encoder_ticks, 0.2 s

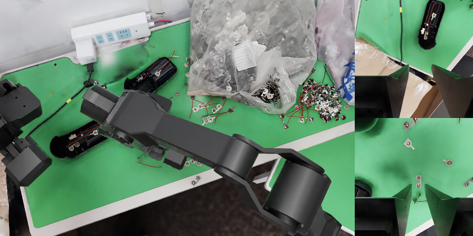R joints 42 117 84 -57 1 85, 285 22 26, 1 -1 -100, -68 -73 0, 22. L joints 2 105 95 -80 0 65, 339 243 149, 0 1 -100, -89 -46 -1, 39. Camera 141 2 767, 23 -8 -97, -32 -95 0
2523,3384,3007,1403,2054,3013,22,2070,3238,3129,1136,2045,2782,39

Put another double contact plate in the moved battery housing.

2518,3389,3011,1401,2050,3002,22,2070,3238,3129,1136,2045,2782,40
